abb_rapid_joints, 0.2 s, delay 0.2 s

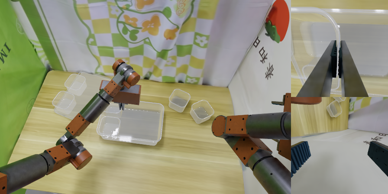R joints -29 108 111 -142 125 -150 26, 383 -363 378, 56 0 -83, 83 0 56, 88. L joints -128 -108 123 -73 -5 116 -39, 536 137 81, 0 6 -100, 0 -100 -6, 2. Camera 67 -24 953, 52 6 -85, 12 -99 0
T_ROB_R: MoveAbsJ [-29.4,107.6,111.0,-141.7,124.5,-150.2,25.5], vmax, fine, tool0;
T_ROB_R: g_MoveTo 88.0;
T_ROB_L: MoveAbsJ [-127.9,-108.2,123.2,-73.3,-5.5,116.1,-38.9], vmax, fine, tool0;
T_ROB_L: g_MoveTo 1.7;

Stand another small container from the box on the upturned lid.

T_ROB_L: MoveAbsJ [-129.7,-108.7,122.5,-74.8,-6.0,119.2,-39.0], vmax, fine, tool0;
T_ROB_L: g_MoveTo 0.0;
